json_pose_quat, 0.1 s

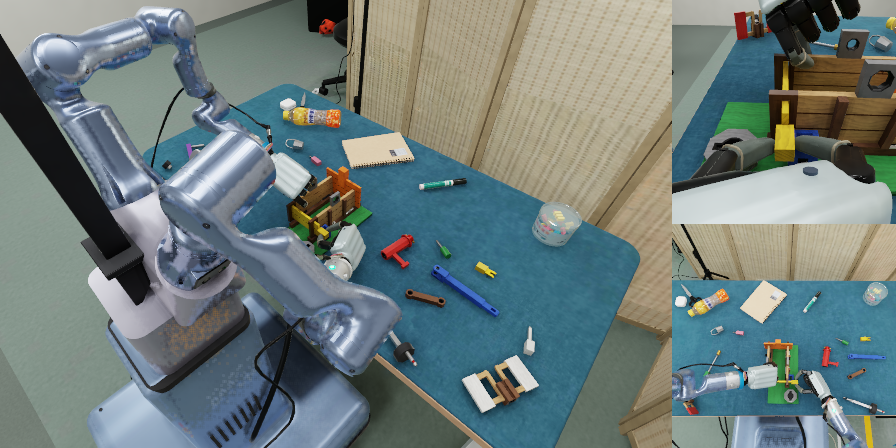R 312 -62 56, 0 94 -34, 100 1 2, 15, tips -6 77 132, -4 117 138, -12 86 85, -30 85 81, -49 91 78. L 342 56 74, 35 -2 -94, -2 -100 2, 7, tips -8 78 131, -6 112 138, 5 86 86, 23 87 81, 41 93 79. Camera -130 -521 780, 49 47 -73, 68 -73 0
{"right": {"position": [0.312, -0.062, 0.056], "rotation": [0.403, -0.570, -0.586, -0.411], "gripper": 0.015, "thumb": [-0.006, 0.077, 0.132], "index": [-0.004, 0.117, 0.138], "middle": [-0.012, 0.086, 0.085], "ring": [-0.030, 0.085, 0.081], "little": [-0.049, 0.091, 0.078]}, "left": {"position": [0.342, 0.056, 0.074], "rotation": [0.009, 0.984, -0.006, 0.176], "gripper": 0.007, "thumb": [-0.008, 0.078, 0.131], "index": [-0.006, 0.112, 0.138], "middle": [0.005, 0.086, 0.086], "ring": [0.023, 0.087, 0.081], "little": [0.041, 0.093, 0.079]}}

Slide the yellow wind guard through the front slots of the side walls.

{"right": {"position": [0.311, -0.060, 0.056], "rotation": [0.415, -0.578, -0.577, -0.400], "gripper": 0.000, "index": [-0.004, 0.116, 0.138]}, "left": {"position": [0.339, 0.056, 0.070], "rotation": [0.004, 0.985, -0.008, 0.171], "gripper": 0.000, "thumb": [-0.008, 0.078, 0.132]}}
